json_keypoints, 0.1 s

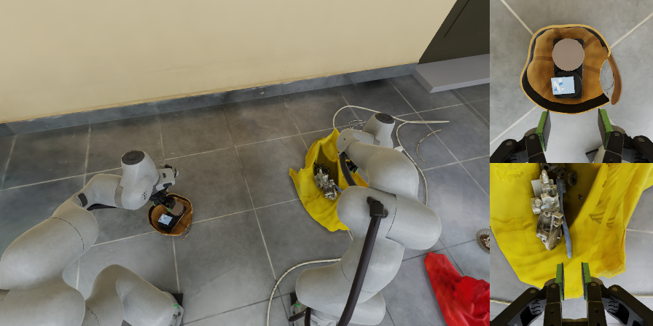R 538 -520 200, 0 0 -100, 38 -93 0, 25. L 362 304 202, 1 -5 -100, -40 -92 4, 62. Camera -128 4 1224, 57 -3 -82, -1 -100 3
{"right": {"points": [537.9, -519.4, 320.5, 529.4, -499.0, 200.5, 546.1, -540.2, 200.5]}, "left": {"points": [361.4, 310.3, 322.0, 345.8, 266.5, 204.0, 378.7, 341.7, 200.4]}}

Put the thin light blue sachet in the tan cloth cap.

{"right": {"points": [537.9, -519.5, 320.6, 529.3, -498.9, 200.6, 546.2, -540.4, 200.6]}, "left": {"points": [358.2, 317.2, 326.9, 342.6, 279.3, 206.9, 373.7, 355.4, 207.0]}}
